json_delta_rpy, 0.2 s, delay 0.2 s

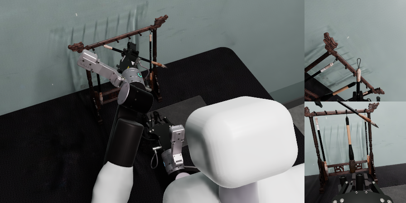R 506 -37 136, 98 -5 18, -3 -99 -10, 17. L 608 24 359, 95 -18 -25, 9 -61 79, 7. Camera -249 264 1179, 60 -23 -76, -36 -93 -1

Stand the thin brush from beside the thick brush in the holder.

{"right": {"position": {"x": -10.8, "y": -0.5, "z": 13.9}, "rotation": {"roll": 0.1, "pitch": 0.1, "yaw": -0.1}, "grip": 0.47}, "left": {"position": {"x": -4.1, "y": 0.4, "z": 4.3}, "rotation": {"roll": -5.1, "pitch": 0.2, "yaw": 0.4}, "grip": 0.00}}
